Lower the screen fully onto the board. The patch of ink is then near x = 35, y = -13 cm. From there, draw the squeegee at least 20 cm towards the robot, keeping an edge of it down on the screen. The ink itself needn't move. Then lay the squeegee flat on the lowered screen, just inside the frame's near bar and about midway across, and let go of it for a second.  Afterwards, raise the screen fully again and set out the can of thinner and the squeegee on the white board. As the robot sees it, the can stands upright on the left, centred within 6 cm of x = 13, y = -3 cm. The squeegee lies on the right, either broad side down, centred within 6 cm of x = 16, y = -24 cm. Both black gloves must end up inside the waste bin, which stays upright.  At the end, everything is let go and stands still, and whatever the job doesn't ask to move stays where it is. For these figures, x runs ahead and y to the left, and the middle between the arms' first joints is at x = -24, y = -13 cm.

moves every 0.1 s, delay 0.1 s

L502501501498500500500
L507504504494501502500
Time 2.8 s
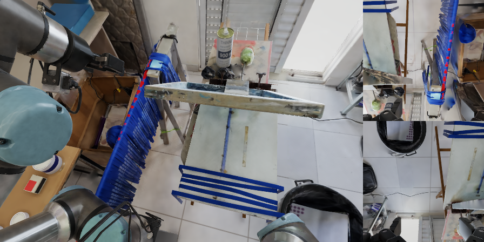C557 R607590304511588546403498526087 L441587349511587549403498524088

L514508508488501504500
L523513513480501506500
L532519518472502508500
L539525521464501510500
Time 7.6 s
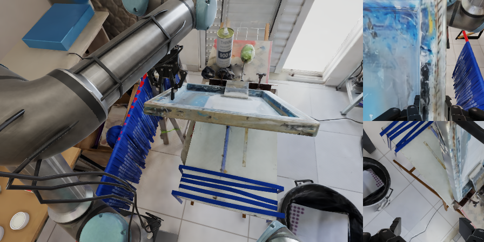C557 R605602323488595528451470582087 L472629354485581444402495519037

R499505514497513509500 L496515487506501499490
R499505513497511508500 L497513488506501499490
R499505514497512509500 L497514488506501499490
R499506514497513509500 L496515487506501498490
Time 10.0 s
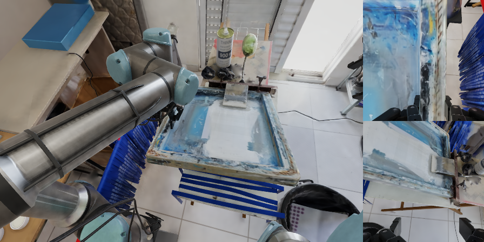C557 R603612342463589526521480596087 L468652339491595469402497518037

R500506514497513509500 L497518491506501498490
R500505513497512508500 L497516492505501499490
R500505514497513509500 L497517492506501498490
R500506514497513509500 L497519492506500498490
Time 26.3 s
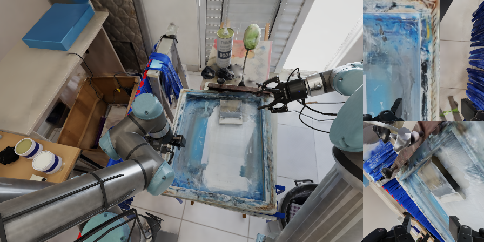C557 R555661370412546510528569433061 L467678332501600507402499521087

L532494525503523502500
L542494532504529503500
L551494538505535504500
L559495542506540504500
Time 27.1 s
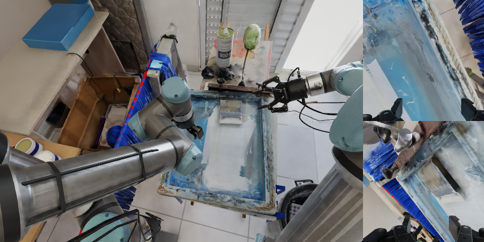C557 R556661370412546510529569434061 L490675349501599514428491569087

L582508545507551508500
L582511542507550508500
L580514539507548508500
L576516534507545508500
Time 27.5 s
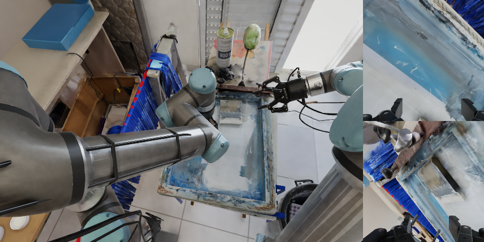C557 R556661370412546510529569434061 L510677360502598519463483591087

L571517530506542508500
L564517525506537508500
L555516521505532507500
L545515516504526506500
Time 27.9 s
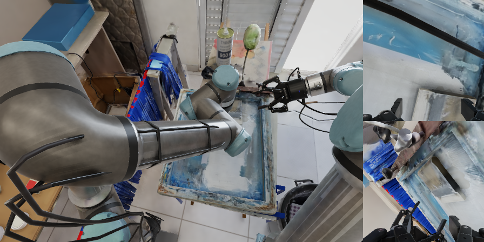C557 R556661370412546510529569434061 L526680367503597524497477597087

L533512511503519504500
L521509507502512503500
L512506504501507502500
L506504502501504501500
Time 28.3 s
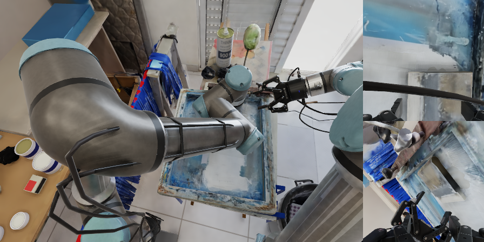C557 R556661370412546510529569434061 L534682370504597525512474596087

L503503501
L502502500
L501502500
L501502500
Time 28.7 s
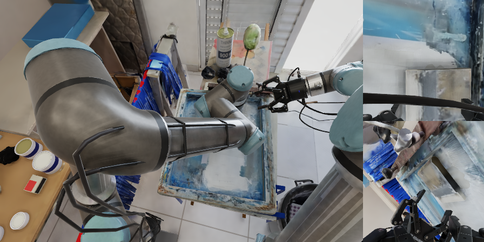C557 R556661370412546510529569434061 L534683371504597526514474596087

hold
hold
hold
hold
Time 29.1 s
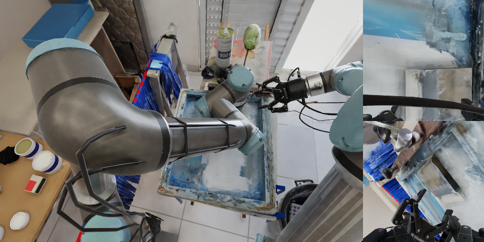C557 R556661370412546510529569433061 L535683371504597526514474595087

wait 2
L500503500
L500506500
L500508500
L500510500
L500511500
L500511500
L500510500
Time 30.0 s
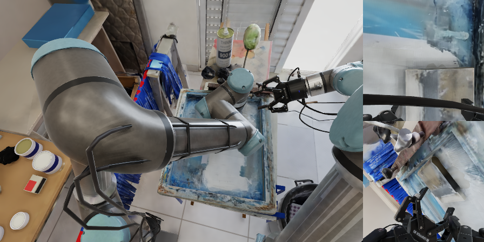C557 R556661370412546510529569433061 L535686371504597526514474595087

L500510500
L500509500
L500507500
L499507500
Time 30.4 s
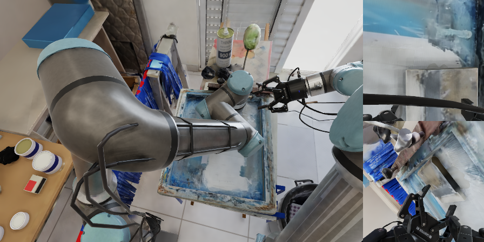C557 R556661370412546510529569434061 L535688371504597526514474595087

L499506500
L499506500
L499505500
L500505500
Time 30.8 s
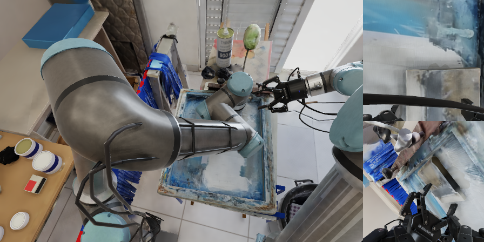C557 R556661370412546510529569434061 L535689371504597526514474595087

L500505500
L500505500
L499505500
L499504500
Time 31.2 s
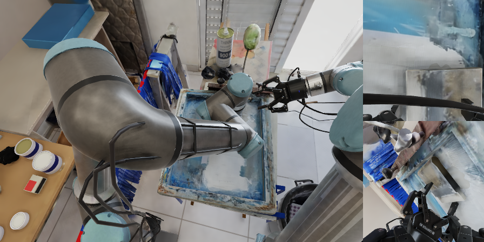C557 R556661370412546510529569434061 L535690371504597526514474595087

L499504500
L499505500
L499505500
L499505500
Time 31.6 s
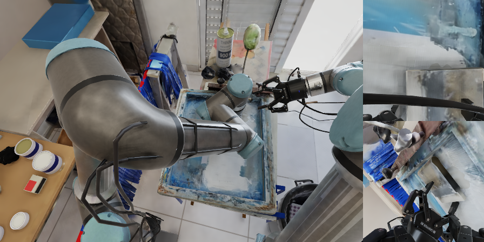C557 R556661370412546510529569434061 L535691371504597526514474595087

L499505500
L499504500
L499503500
L499502500
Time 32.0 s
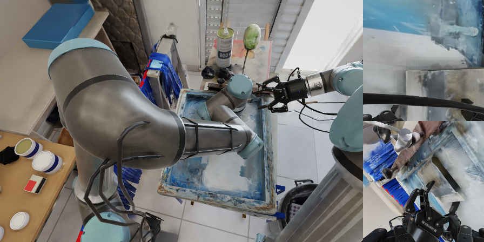C557 R556661370412546510529569434061 L535691371504596526514474595088

L499502500
L499502500
L498502500
L499502499
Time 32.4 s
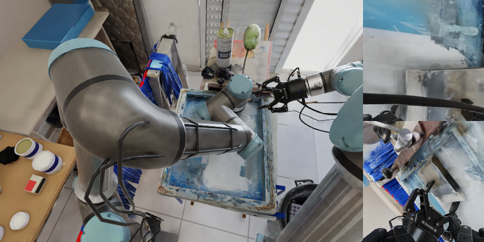C557 R556661370412546510529569434061 L535692371504596526514474595088

L498502499
L498502499
L498502499
L499502499
L499502499
L498502499
L498501500
L498500500
L499499500
L499498501
L499498503
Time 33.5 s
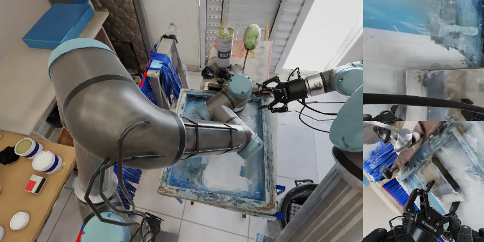C557 R556661370412546510529569434061 L535692371504596526514474595088

L499498505
L500498506
L500499506
L500500506
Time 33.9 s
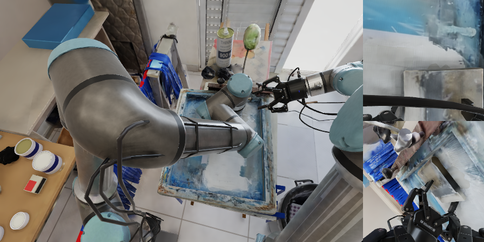C557 R556661370412546510529569434061 L535691372504596526514474595088

L500501506
L500501505
L500501504
L499500504
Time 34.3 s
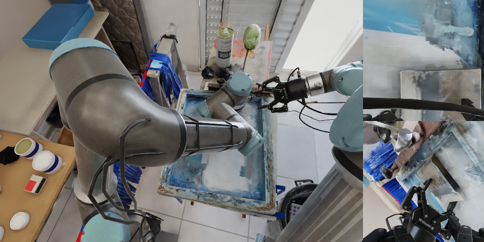C557 R556661370412546510529569434061 L535691373504597526514474595088

L498500504500502500500
L498500503
L498500503500503500500
L498500503500503500500
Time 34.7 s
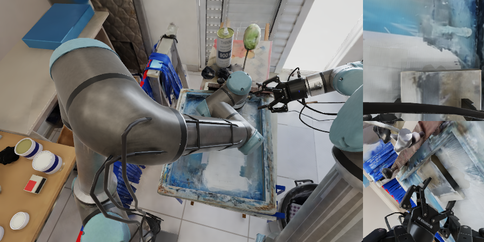C557 R556661370412546510529569434061 L535691374504597526515474595088

L498500503500504500500
L498500503
L499500503
L499500503
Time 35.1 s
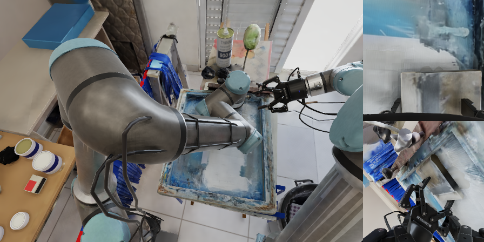C557 R556661370412546510529569434061 L535691375505597526518474595088

L500500503
L500500503
L500499503
L500499502
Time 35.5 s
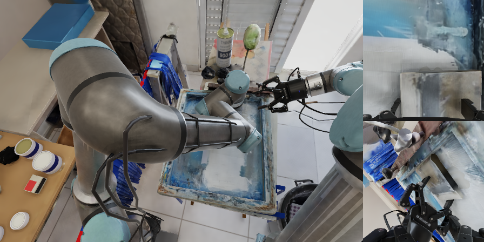C557 R556661370412546510529569434061 L535691375505597525519474595088

L500499502
L500499502
L500499502
L500499502
L500499502
L500499502
L500499502
L500499502
L500499502
L500499502
L500499502
L500497502
L500496501502499499500
L500492501508499498500
L500489501513500497500
L500485501519500496500
L500482501523500495500
